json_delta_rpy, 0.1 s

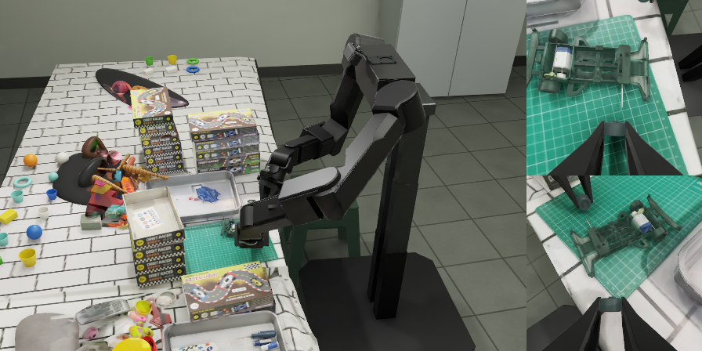R 373 87 36, 41 62 -67, 82 -57 -3, 19. L 429 247 28, -8 -61 -79, -99 11 1, 20. Camera 545 1630 1222, -9 -82 -56, -99 11 0

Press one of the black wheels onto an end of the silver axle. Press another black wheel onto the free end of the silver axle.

{"right": {"position": {"x": 0.6, "y": 6.8, "z": -0.6}, "rotation": {"roll": -0.1, "pitch": 0.0, "yaw": 3.5}, "grip": 0.12}, "left": {"position": {"x": -1.8, "y": -0.4, "z": -0.9}, "rotation": {"roll": 0.0, "pitch": -0.2, "yaw": 0.0}, "grip": 0.08}}
